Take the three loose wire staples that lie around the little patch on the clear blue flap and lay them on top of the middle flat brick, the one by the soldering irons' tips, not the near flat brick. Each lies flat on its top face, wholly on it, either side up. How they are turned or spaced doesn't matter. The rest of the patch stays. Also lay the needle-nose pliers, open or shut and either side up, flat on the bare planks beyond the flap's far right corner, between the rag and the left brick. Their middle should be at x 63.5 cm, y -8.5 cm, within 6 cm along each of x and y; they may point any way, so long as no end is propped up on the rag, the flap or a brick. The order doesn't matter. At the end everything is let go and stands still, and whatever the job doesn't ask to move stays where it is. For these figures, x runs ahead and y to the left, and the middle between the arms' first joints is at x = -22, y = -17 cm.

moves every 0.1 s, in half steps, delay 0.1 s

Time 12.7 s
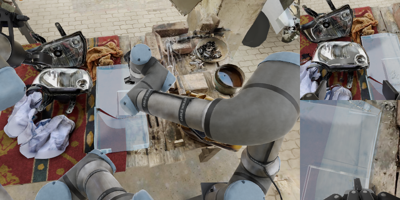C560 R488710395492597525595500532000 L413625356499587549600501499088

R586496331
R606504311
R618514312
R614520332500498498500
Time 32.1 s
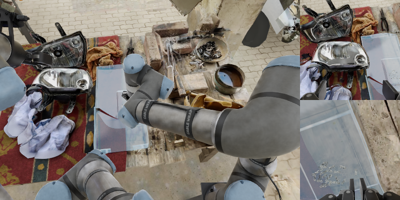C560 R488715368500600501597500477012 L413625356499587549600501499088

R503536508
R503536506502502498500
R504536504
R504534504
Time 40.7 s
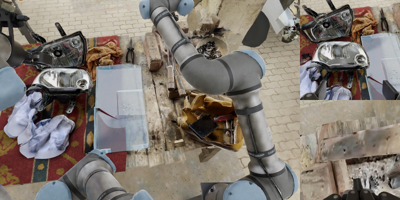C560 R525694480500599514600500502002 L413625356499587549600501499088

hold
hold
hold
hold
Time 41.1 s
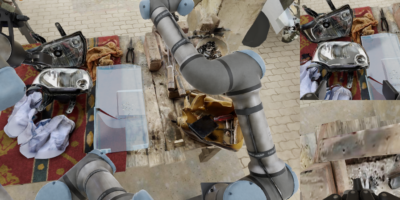C560 R525695480500599513600500502002 L413625356499587549600501499088

hold
R500512502498500500498
R502522504496500500498
R501534508492500499498
R501530506492500499498
R501534508492500499498
R501538506492500499498
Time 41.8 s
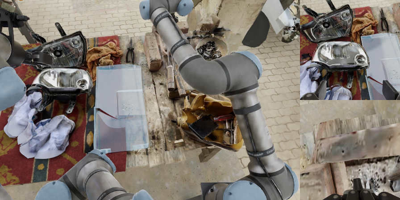C560 R525698481500599511600500502002 L413625356499587549600501499088

R503536506492500499498
R503540506492500499498
R503542506492500499498
R502534504
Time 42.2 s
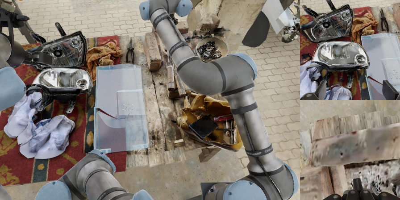C560 R525703481500600507600500502002 L413625356499587549600501499088

R502536504
R500538502
R500530502
R500530502
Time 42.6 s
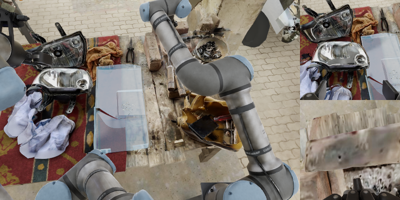C560 R525707482500600505600499502002 L413625356499587549600501499088

R500532500
R500530500
R500528500
R500522500
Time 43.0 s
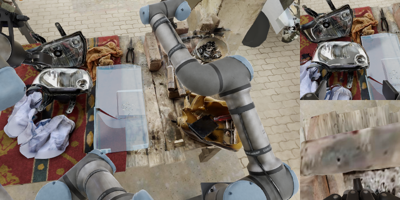C560 R525711482500600505600499502002 L413625356499587549600501499088

R500516500
R500510500
R500506500
R500502500500500502514
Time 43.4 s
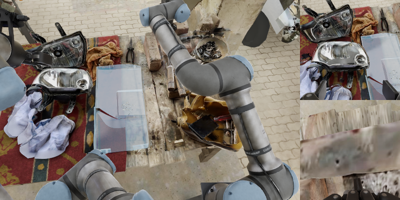C560 R525713482501600505600499502002 L413625356499587549600501499088

R500500500500500502511
R500498500500500500511
R500498500500500500511
R500490500
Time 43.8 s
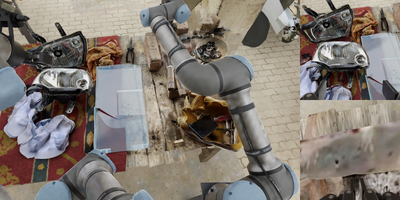C560 R525714482500600505600500502012 L413625356499587549600501499088

R500484500
R500474500
R500464498504500500500
R500458498
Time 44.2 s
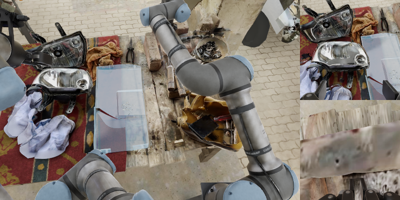C560 R525712482500600505600500502013 L413625356499587549600501499088

R500452496506500501500
R500450496508500501500
R499450494508500499500
R497450492510500499500
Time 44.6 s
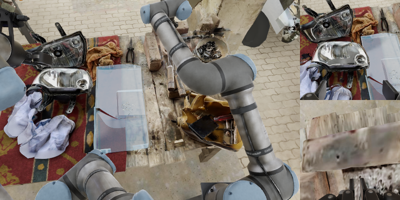C560 R526707482500600507600500502013 L413625356499587549600501499088

R497450492510500499500
R497456492508500501500
R497456490508500501500
R497456490506500501500
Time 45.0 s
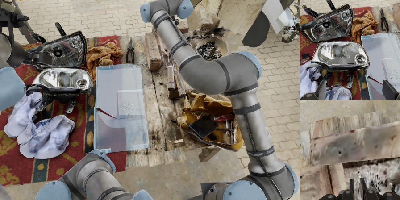C560 R526702481500599511600500502013 L413625356499587549600501499088

R497458490506500501500
R499468492
R498478496
R498486498
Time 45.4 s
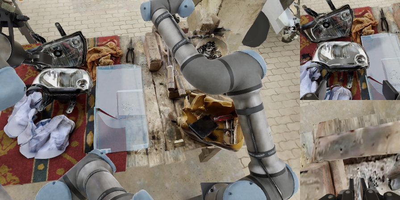C560 R526697480500599513600500502013 L413625356499587549600501499088

R498492498
R496494500
R496496500
R496498500
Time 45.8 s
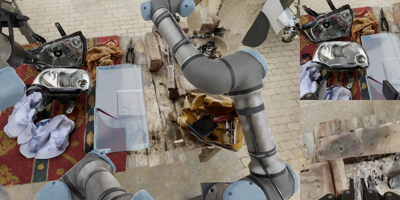C560 R526696479500599513600500502013 L413625356499587549600501499088

hold
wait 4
R494500495
R477500484500504500500
R449500463498510502500
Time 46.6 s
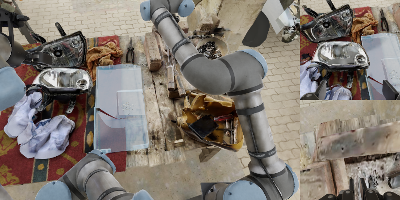C560 R525696479500599514600500502013 L413625356499587549600501499088

R418504436496516504500
R386506405496522504500
R361510373493526505500
R342512341493532505500
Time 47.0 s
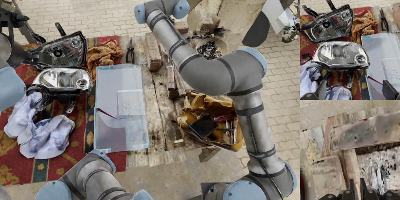C560 R516696473499599513600501496013 L413625356499587549600501499088

R333518308491536507500
R370514343493528505500
R372518319491530505500
R378522296491534505500
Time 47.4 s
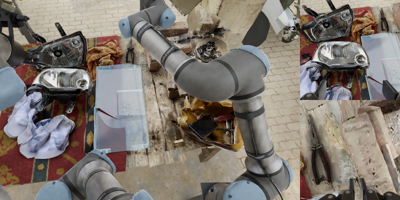C560 R498697453498599510599503483013 L413625356499587549600501499088

R380530262490538503500
R408526305492532503500
R420530286492534501500
R435534271492536501500
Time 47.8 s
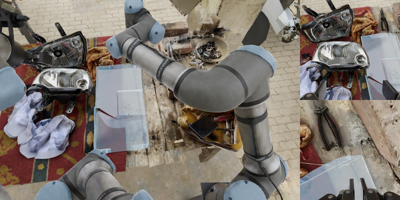C560 R484700428498600507595504469013 L413625356499587549600501499088

R445540248492538501500
R463534298494530499500
R477536293492532499500
R493538294492532499500
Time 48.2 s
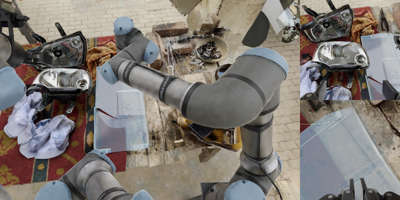C560 R476703402498600504590503456013 L413625356499587549600501499088

R506542290492532499500
R515542297494532497500
R523540317494528497500
R526536350496524498500
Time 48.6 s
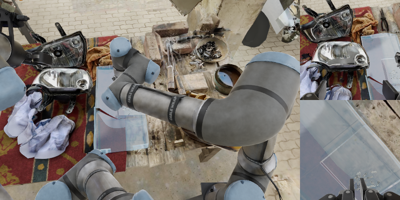C560 R476708377499600502583502444013 L413625356499587549600501499088

R522528390496518498500
R517520429498512498500
R510512459498506500500
R506508478
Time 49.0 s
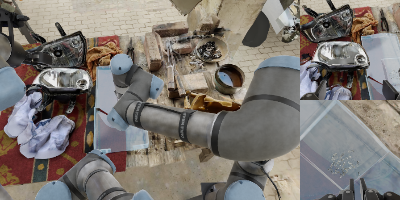C560 R478711363500600500578500438013 L413625356499587549600501499088

R503504488
R503504494
R502502496
hold
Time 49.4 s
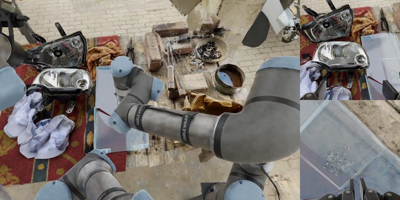C560 R479711361500600500578500437013 L413625356499587549600501499088

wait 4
R500508502
R500514502
R500526502502500498500
R502538500
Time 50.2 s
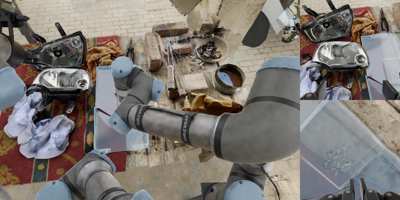C560 R479712361500600500578500437013 L413625356499587549600501499088

R502534500
R500538500
R500540500
R500532500
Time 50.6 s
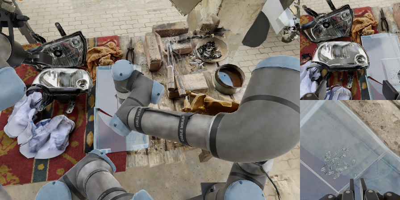C560 R479716361500600501578500437013 L413625356499587549600501499088

R500534500
R500536500
R500536500
R502534500
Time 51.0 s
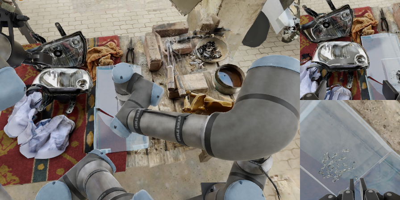C560 R479719361500600501578500437013 L413625356499587549600501499088

R502530500
R502526500
R502520500
R500516500
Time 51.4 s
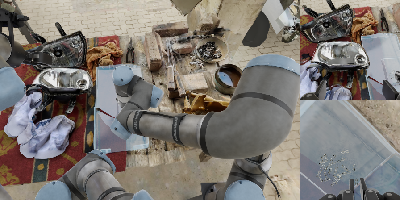C560 R479723361500600501578500437013 L413625356499587549600501499088

R500512500502500498495
R500508500502500498495
R500506500502500498495
R500504500
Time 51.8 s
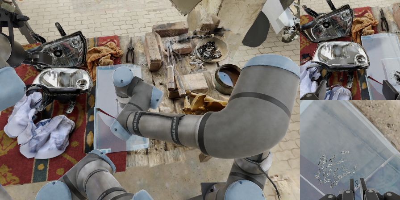C560 R479724361501600501578500437011 L413625356499587549600501499088

R502504500500500500491
R502504500500500500492
R502502500500500500492
R500502500500500500492
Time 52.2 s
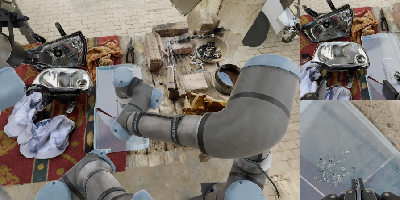C560 R479724361501600502578500437005 L413625356499587549600501499088

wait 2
R500494500
R502488500
R502476500
R502464500
R498454502
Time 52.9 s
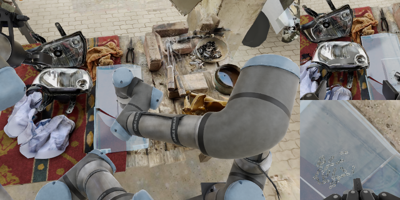C560 R479724360501600501578500437002 L413625356499587549600501499088

R498448502
R498458502
R498456502
R498454502
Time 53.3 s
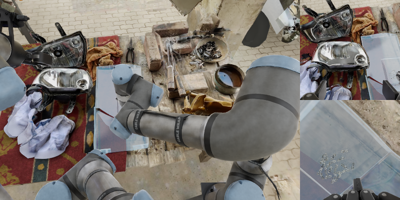C560 R479719360501600501578500437002 L413625356499587549600501499088

R498450502
R498452502
R498462502
R498472502
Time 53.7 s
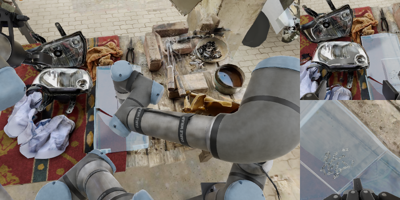C560 R479714360501600501578500437002 L413625356499587549600501499088

R498482502
R498488502
R500492502
R500496500
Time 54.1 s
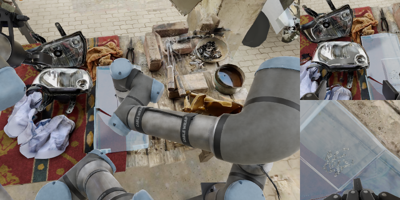C560 R479712360501600502578500437002 L413625356499587549600501499088

hold
hold
hold
hold
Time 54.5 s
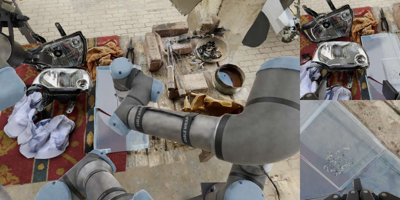C560 R479711361501600502578501437002 L413625356499587549600501499088

hold
R499502506
R494496526500496500499
R489488555500490500499
R481480593502484500498
R480472633502478500498
R482466671504474500498
